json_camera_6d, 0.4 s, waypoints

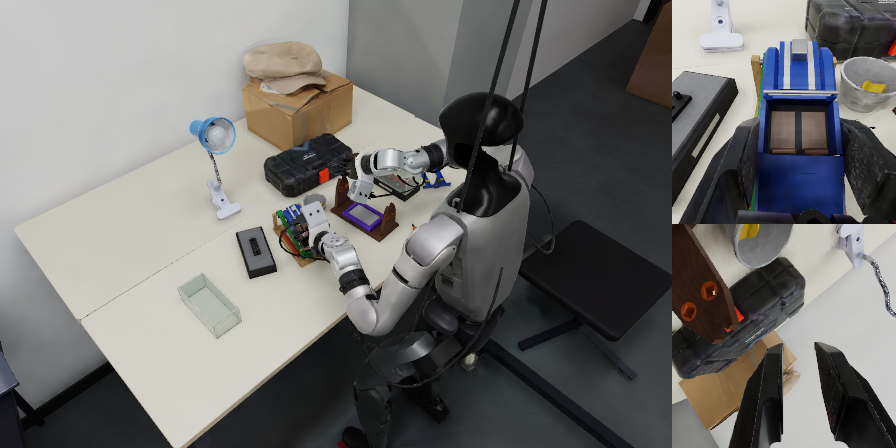R -2 -136 1293, -73 7 68, -68 -13 -72, 21. L -84 8 1263, -49 -32 81, 85 -37 37, 48. Camera 961, 0 -71 -71
{"right": {"position": [-0.002, -0.136, 1.293], "rotation": [-0.043, 0.989, -0.141, -0.685, -0.132, -0.717], "gripper": 0.021}, "left": {"position": [-0.084, 0.008, 1.263], "rotation": [-0.186, -0.872, -0.452, 0.853, -0.372, 0.367], "gripper": 0.048}}

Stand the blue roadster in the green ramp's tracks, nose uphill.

{"right": {"position": [-0.003, -0.136, 1.294], "rotation": [-0.045, 0.989, -0.140, -0.684, -0.132, -0.717], "gripper": 0.021}, "left": {"position": [-0.087, 0.012, 1.270], "rotation": [-0.189, -0.874, -0.448, 0.852, -0.373, 0.368], "gripper": 0.002}}
